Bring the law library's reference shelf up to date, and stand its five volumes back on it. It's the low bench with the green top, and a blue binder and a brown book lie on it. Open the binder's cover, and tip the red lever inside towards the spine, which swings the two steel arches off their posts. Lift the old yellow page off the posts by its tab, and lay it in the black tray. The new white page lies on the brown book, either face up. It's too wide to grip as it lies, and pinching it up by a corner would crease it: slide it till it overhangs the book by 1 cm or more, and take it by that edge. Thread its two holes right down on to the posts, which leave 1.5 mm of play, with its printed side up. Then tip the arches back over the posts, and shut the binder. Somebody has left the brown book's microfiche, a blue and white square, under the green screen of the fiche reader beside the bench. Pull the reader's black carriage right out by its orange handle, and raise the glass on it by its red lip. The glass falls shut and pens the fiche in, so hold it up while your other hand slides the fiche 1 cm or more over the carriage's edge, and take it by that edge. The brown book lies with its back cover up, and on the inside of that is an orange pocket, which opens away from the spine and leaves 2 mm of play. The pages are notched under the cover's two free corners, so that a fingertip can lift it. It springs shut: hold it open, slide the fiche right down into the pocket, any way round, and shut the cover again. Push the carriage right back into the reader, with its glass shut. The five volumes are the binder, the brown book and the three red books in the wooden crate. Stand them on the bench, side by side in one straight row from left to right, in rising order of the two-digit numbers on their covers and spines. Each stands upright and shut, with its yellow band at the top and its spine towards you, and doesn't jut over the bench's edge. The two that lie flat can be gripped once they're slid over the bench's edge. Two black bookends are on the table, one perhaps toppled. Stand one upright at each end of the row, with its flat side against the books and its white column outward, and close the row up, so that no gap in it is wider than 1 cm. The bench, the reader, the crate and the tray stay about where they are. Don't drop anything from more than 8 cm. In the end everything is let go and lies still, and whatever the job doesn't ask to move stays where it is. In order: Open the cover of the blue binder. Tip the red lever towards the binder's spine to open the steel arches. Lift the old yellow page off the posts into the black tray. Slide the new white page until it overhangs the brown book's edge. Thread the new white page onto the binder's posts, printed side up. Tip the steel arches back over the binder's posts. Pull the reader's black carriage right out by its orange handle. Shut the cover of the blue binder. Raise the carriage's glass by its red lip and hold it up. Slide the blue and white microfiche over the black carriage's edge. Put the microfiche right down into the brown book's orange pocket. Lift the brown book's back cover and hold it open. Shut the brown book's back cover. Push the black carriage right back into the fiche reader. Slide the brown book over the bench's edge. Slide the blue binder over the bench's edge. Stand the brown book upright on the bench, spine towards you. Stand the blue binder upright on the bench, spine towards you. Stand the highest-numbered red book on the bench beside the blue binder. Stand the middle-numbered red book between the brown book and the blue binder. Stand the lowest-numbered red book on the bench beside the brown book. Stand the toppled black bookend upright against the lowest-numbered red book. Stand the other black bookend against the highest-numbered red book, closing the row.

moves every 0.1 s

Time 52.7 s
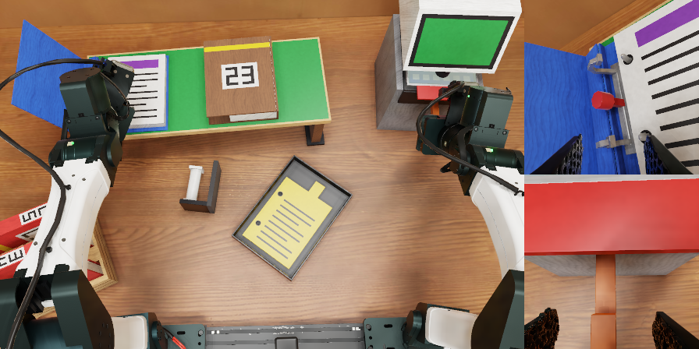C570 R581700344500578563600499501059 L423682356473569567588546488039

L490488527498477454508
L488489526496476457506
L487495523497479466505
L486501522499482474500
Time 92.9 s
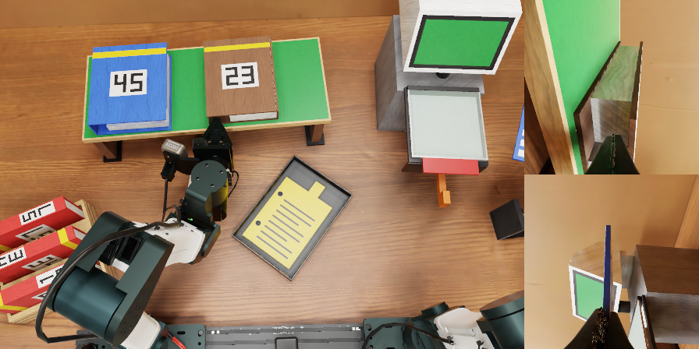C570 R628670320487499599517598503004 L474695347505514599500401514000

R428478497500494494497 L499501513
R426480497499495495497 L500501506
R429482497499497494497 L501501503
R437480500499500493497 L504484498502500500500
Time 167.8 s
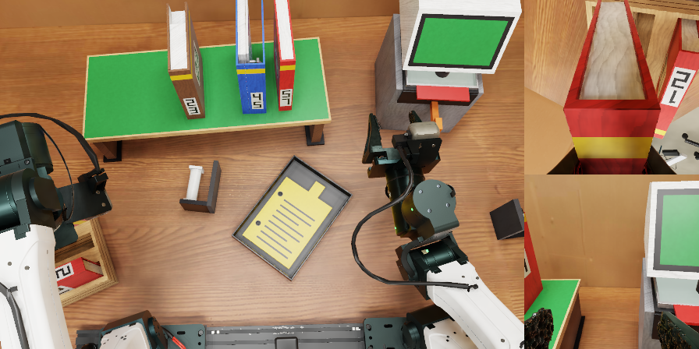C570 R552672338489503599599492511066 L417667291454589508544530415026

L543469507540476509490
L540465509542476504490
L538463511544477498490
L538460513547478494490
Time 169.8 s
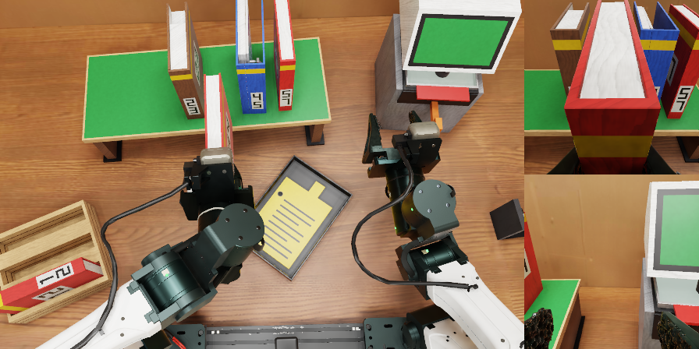C570 R552672338489503599599492511066 L482660316499531595600497502026

L500507503
L500505502
L500505502
L500505502
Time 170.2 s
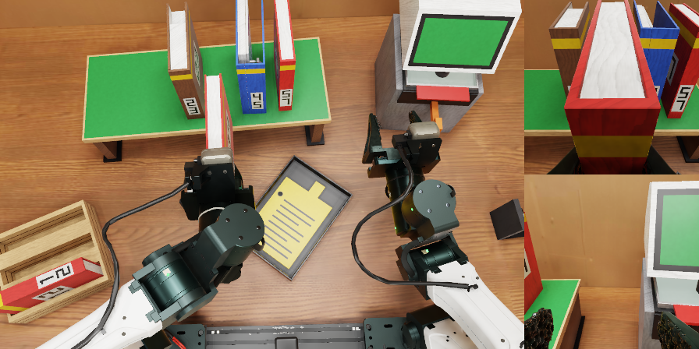C570 R552672338489503599599492511066 L482660316499531595600497502026

L500505502
L499504501
hold
hold
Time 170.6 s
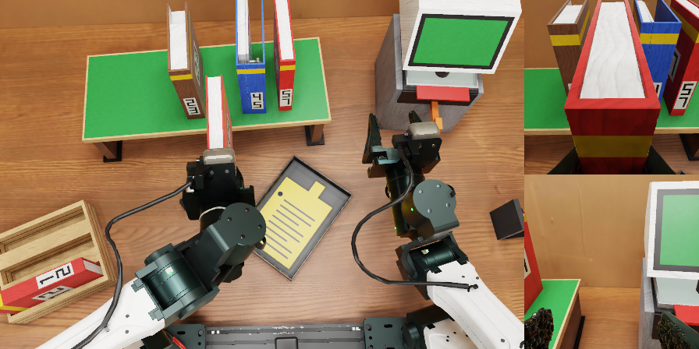C570 R552672338489503599599492511066 L482661316498532595600499502026

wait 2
L503495507501501499490
L506490514501502498490
L506493519500503499490
L506492521500504499490
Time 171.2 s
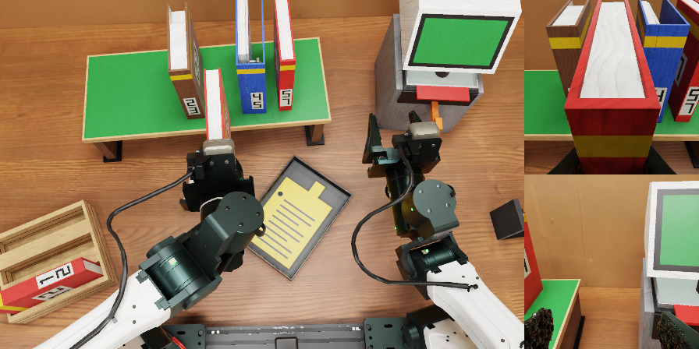C570 R552672338489503599599492511066 L482662321497532595600499504026

L509490522501505498490
L511490523501506498490
L511490530501506498490
L508490538501505498490
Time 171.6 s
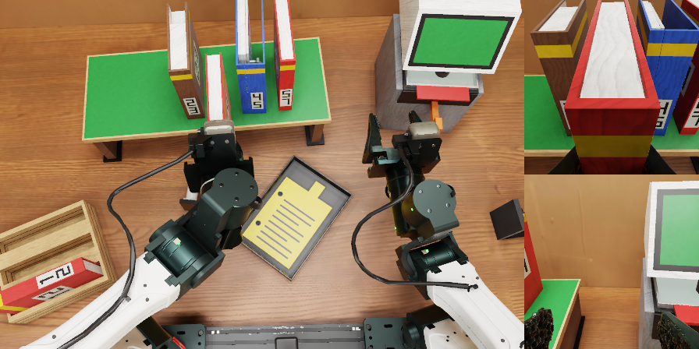C570 R552672338489503599599492511066 L481664329497532595600499504026

L507489545502505498490
L506489548502505499490
L506489548502505499490
L506488548502505499490
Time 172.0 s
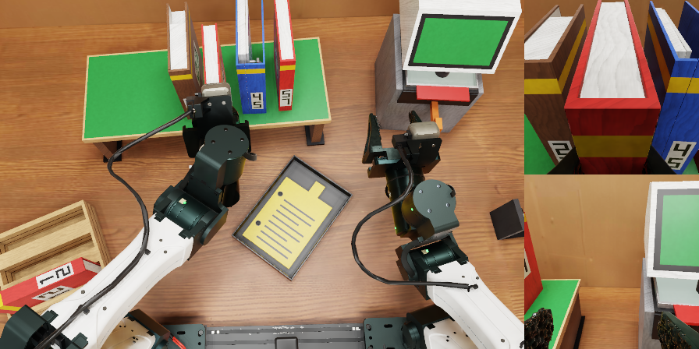C570 R552672338489503599599492511066 L480665343496532595600499505026

L505489544503504498490
L504490541504503498490
L504501527502503499490
L504512515500503499490
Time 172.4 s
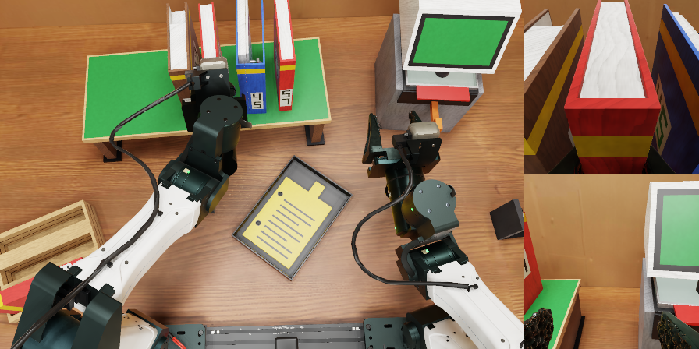C570 R552672338489503599599492511066 L478668356494532595600500506026

L506510506500504499490
L506509503500503499490
L506507501499503499490
L505504501499503499490
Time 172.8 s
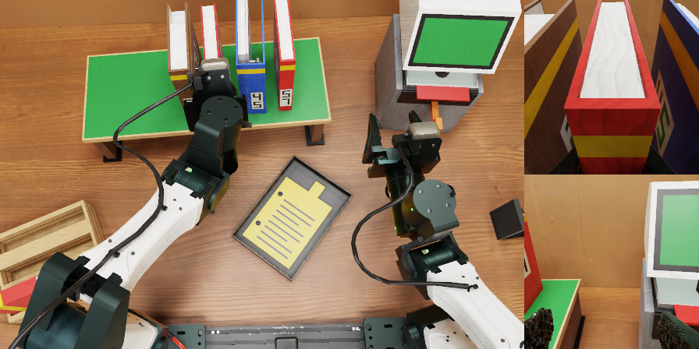C570 R552672338489503599599492511066 L478670357495531595600499506026

L505501500
L505501500
L505501500
L505501500
L504501500
L504501500
L503501500
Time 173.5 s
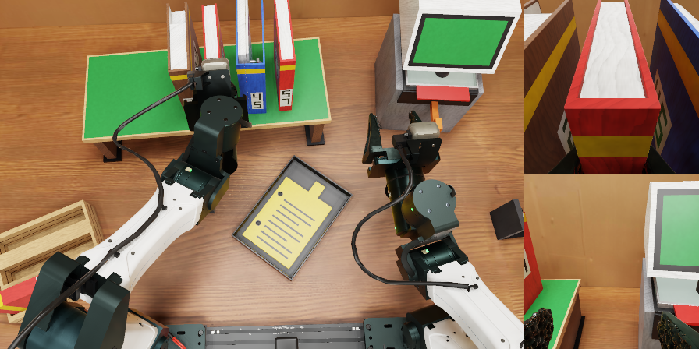C570 R552672338489503599599492511066 L479670357496532595600499504026

L502501500
L502501500
hold
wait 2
L501501500500500500517
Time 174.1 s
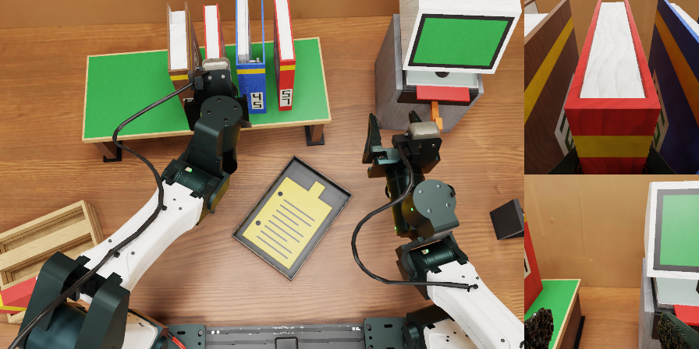C570 R552672338489503599599492511066 L479670357497532595600499504027

L501501500500500500517
L501501500500500500514
L500501500
L499501500
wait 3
L499494485501498500500
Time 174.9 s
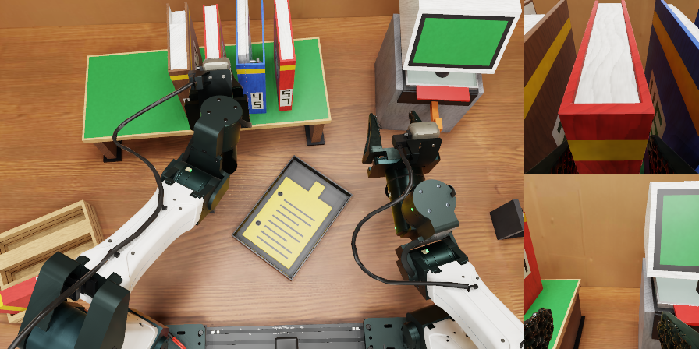C570 R552672338489503599599492511066 L479670357498532595600499503042

L498486471503496500500
L496481457504494497500
L495473451507493493500
L479482450502487485500
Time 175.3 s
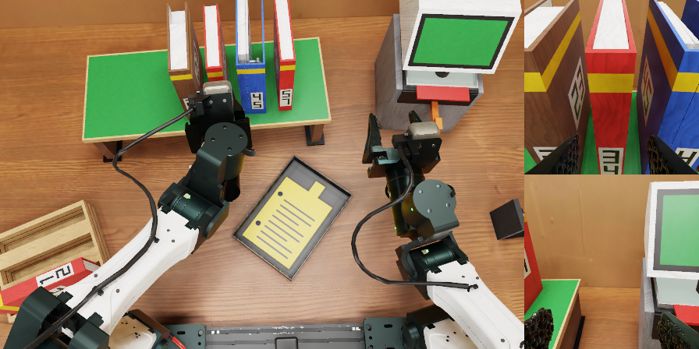C570 R552672338489503599599492511066 L479668344496532595600497505042

L465494450496481480500
L449493453494474472500
L443486457495470466500
L445488457494469463500
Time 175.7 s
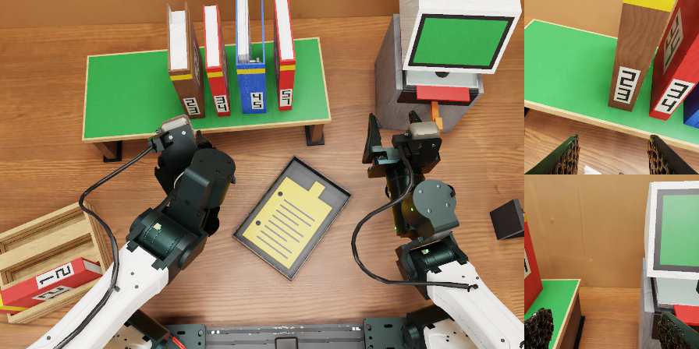C570 R552672338489503599599492511066 L463673327482551584594484530042

L448487459494468462500
L452490458494469462500
L454493457493470463500
L453493458493470466505
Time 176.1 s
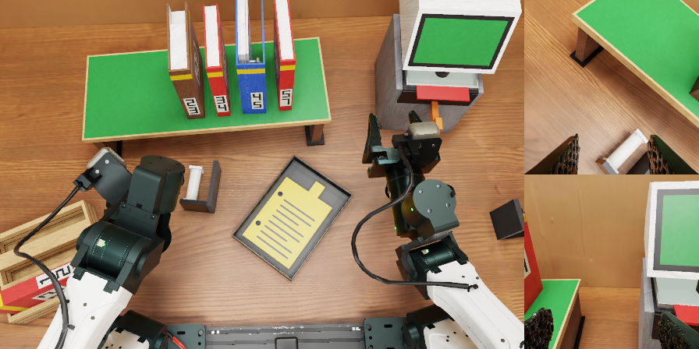C570 R552672338489503599599492511066 L442675311472572564568468566043

L453493459493471470505
L456496465492473474500
L459499469491476477500
L461499471492479479500
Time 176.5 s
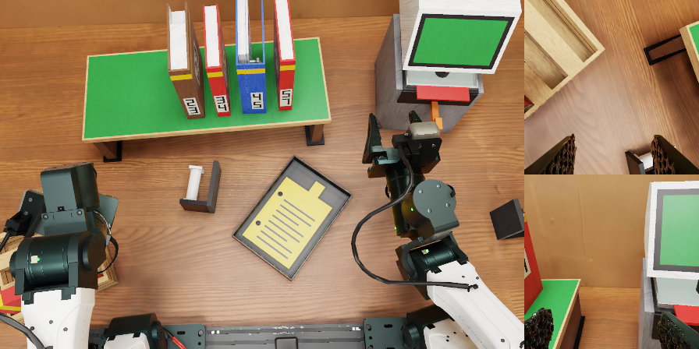C570 R552672338489503599599492511066 L423677296473587542528465590046

L460498471493482482500
L458498469492483483500
L455497467492482484500
L450497462490480483500
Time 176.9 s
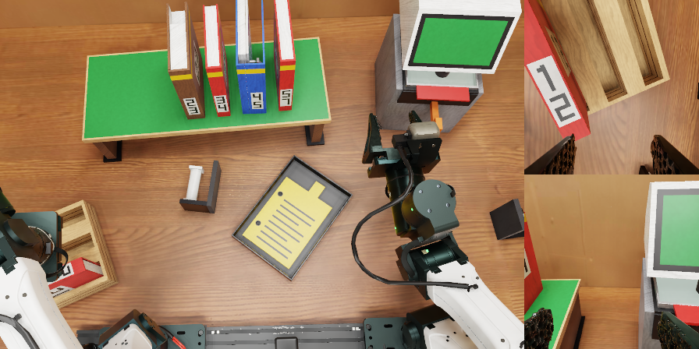C570 R552672338489503599599492511066 L406680283483596521491478597046

L446498457489477482500
L450499460491479484500
L456502464493482486500
L475514478497490492500
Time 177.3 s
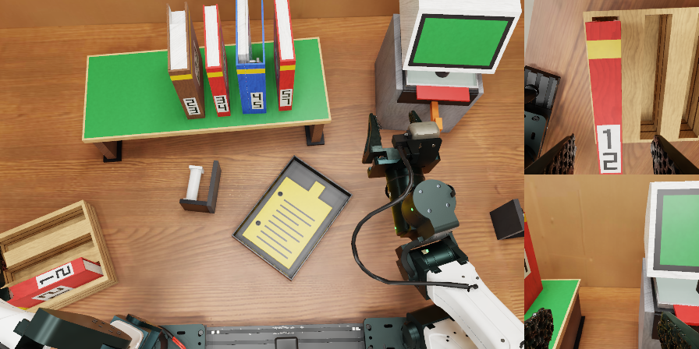C570 R552672338489503599599492511066 L389684269501600505461496592046

L489525490499497497500
L500523498
L504519497
L502508498
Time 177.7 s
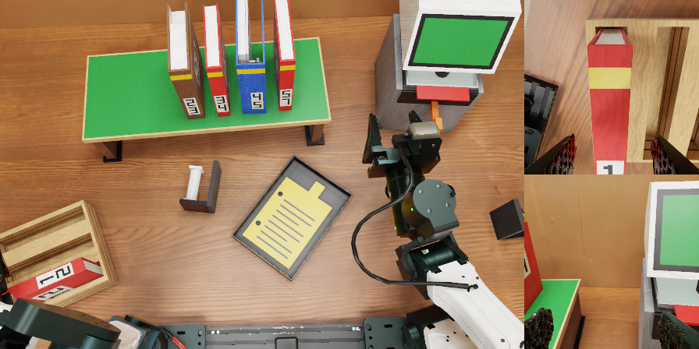C570 R552672338489503599599492511066 L387691268502600505459496591046

L502503498
L501500498
L501499498
L501499498
L501499498
L501499498
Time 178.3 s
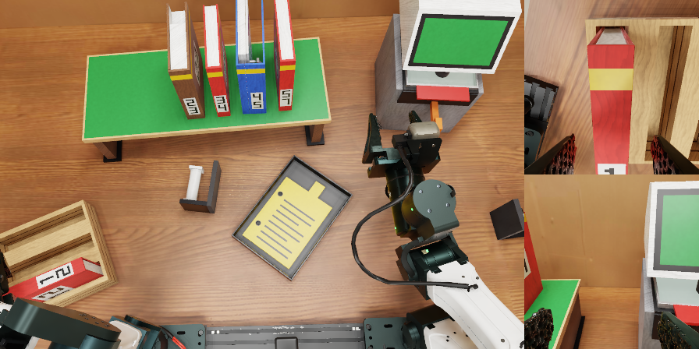C570 R552672338489503599599492511066 L388692268503600505460496591046

hold
hold
hold
hold
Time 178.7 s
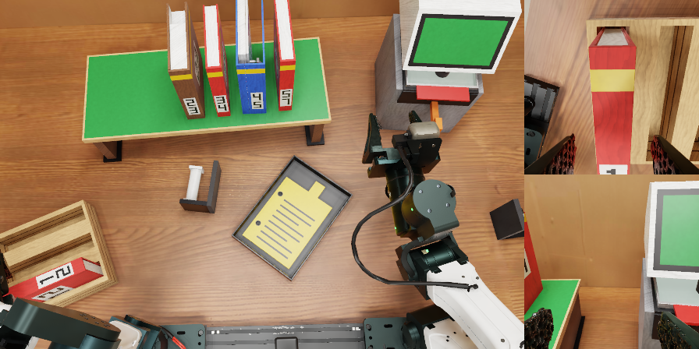C570 R552672338489503599599492511066 L388692268503600505460497592046

L501507500
L501515499500500499500
L500521499
L499522500500500501500
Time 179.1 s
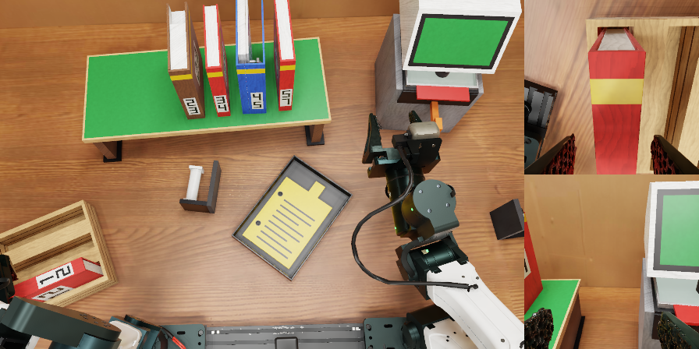C570 R552672338489503599599492511066 L388697267503600505460496592046

L499518500
L500513500
L499506501
L499503501
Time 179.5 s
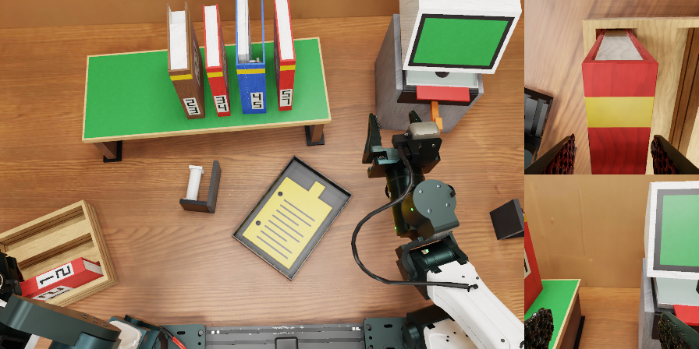C570 R552672338489503599599492511066 L388701267503600505460496592046

L498502501
L498502501
L498502501
hold
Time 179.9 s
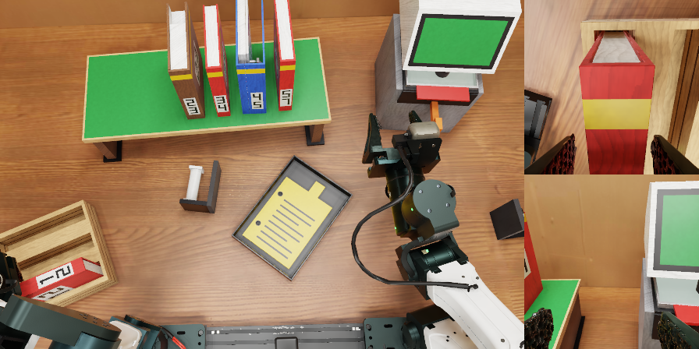C570 R552672338489503599599492511066 L388701267502600505460496592046

hold
hold
hold
hold
hold
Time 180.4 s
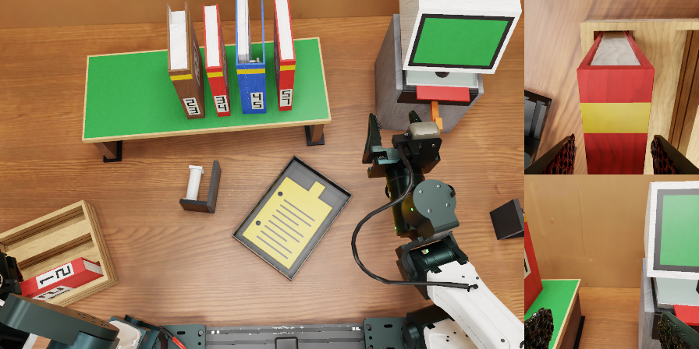C570 R552672338489503599599492511066 L388702267503600505460496592046

hold
L500500500500499500460
L500500500500499500460
L500500500500499500475
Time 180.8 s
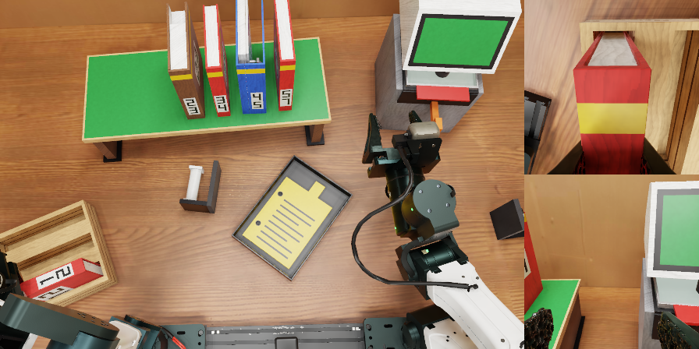C570 R552672338489503599599492511066 L388702267503600505460496592026

L500500500500500500475
L500500500500500500475
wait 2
L500482505502501502490
L499464510504502504490
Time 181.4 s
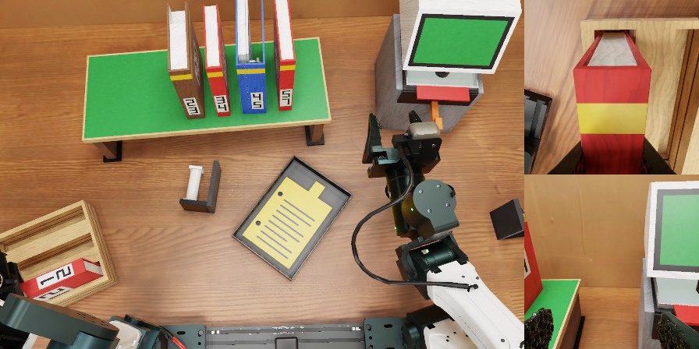C570 R552672338489503599599492511066 L388701267504600505460497592026

L497450510505502505490
L495443509505502507490
L495445507504501506490
L496449507504501504490
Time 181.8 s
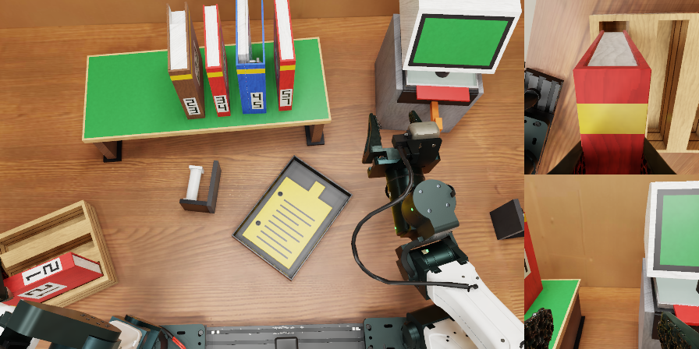C570 R552672338489503599599492511066 L389688268504600505460497592026

L501446508506504508490
L508443509509506511490
L520453517513515520490
L529462525518523528490
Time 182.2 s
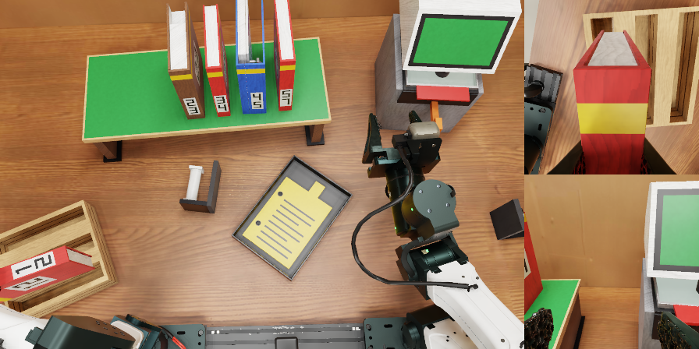C570 R552672338489503599599492511066 L391674270497600509465491593026

L536470526518528533490
L537477523514528532490
L533480522513527532490
L530480521513525533490
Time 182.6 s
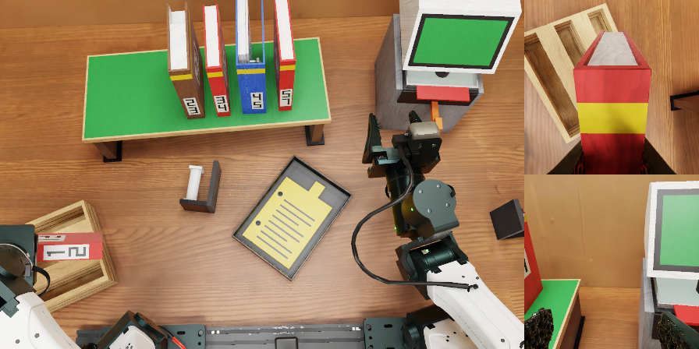C570 R552672338489503599599492511066 L404666280467588536505464593026

L528481520513523533490
L526482520513522533490
L526484521514521532490
L527487522514522530490
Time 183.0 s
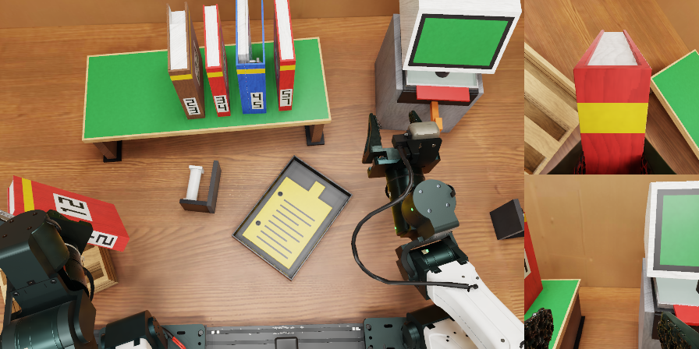C570 R552672338489503599599492511066 L417661290458564564550457575026

L533489524515525530490
L538490526516529531490
L543493527516532532490
L547496527516533534490
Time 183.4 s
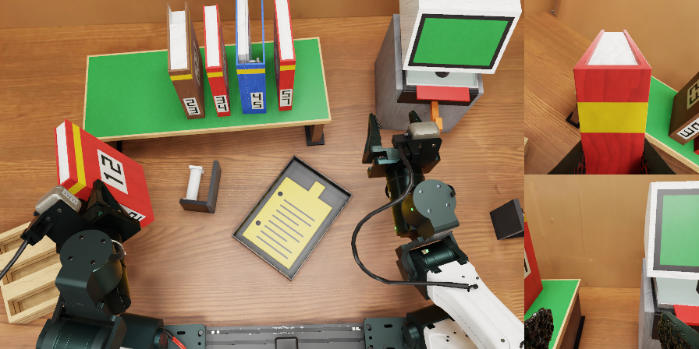C570 R552672338489503599599492511066 L435659304475532592586463536026

L547498526516532535490
L546500525517531536490
L532505527512523532490
L522510530507516528490
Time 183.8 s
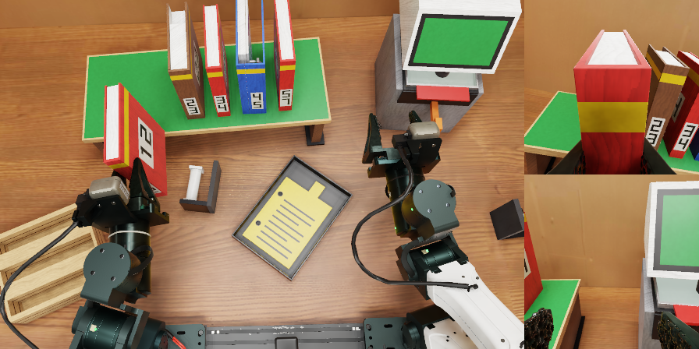C570 R552672338489503599599492511066 L447659312493508599598483508026

L513504534503509520490
L510494535502505512490
L508488538503504507490
L506484541505503504490
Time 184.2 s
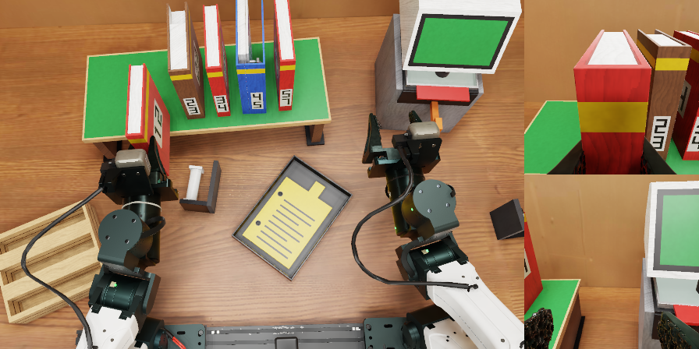C570 R552672338489503599599492511066 L450666326498509600600498502026

L504478546507502502490
L505478548506502502490
L504476550507501501490
L503476550507500501490
